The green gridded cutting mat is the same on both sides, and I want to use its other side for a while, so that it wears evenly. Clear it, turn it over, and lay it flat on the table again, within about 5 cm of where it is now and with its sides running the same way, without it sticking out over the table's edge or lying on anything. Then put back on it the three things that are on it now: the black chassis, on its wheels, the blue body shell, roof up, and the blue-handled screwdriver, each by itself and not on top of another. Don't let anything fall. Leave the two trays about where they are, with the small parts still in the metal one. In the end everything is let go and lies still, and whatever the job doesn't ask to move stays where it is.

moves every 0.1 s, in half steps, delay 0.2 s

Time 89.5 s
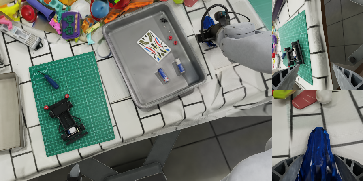C577 R562774365490586549598500520051e599659289 L455766252492567574507574434058e465672144

R485408503
R467432499
R473468494
R490486500
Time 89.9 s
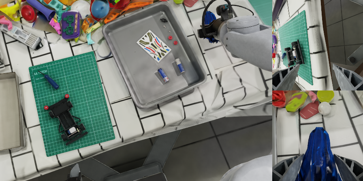C577 R560762363491587549598500520051e603655285 L455766252492567574507574434058e465672144

R502496500
hold
hold
hold
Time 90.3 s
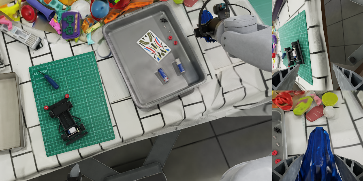C577 R558759363490586549598500520051e603654285 L455766252492567574507574434058e465672144

R471500491
R443500479
R422502472
R447502482
R447502482
R439502478
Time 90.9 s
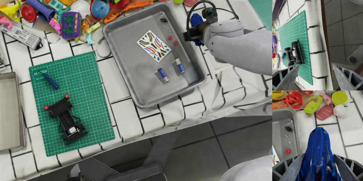C577 R548759359490586549598500519051e601655287 L455766252492567574507574434058e465672144

R423502470
R447502480
R447502480
R439502478
